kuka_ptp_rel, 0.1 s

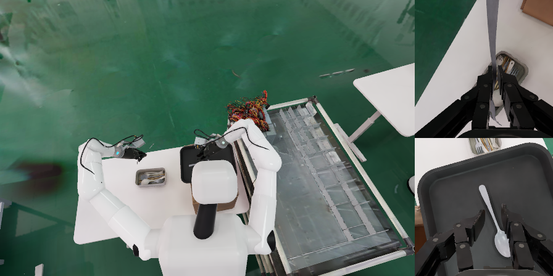R joints 122 -76 -82 38 -64 -84 37, 494 25 387, 5 55 -83, 98 -19 -6, 22. L joints -130 42 113 -32 51 78 -19, 542 366 350, 36 -31 -88, -77 -63 -9, 7. Camera -107 -27 1581, 52 0 -85, -3 -100 -2

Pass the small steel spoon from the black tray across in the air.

R: PTP_REL {A1 1.04, A2 -0.59, A3 -2.27, A4 0.79, A5 0.67, A6 0.73, A7 -0.82}
R: GRIP(20.5)
L: PTP_REL {A1 1.47, A2 0.34, A3 0.00, A4 0.09, A5 0.52, A6 -1.58, A7 2.57}
L: GRIP(0.0)
